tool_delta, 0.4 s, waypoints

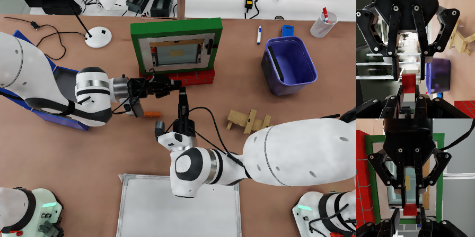R 21 694 384, -2 0 100, 0 -100 0, 38. L 5 693 415, 99 1 10, -1 100 0, 21. Camera 927, 1 93 38, 100 -1 0

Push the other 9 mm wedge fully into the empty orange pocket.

R507499506499501500501 L500500500500500500479
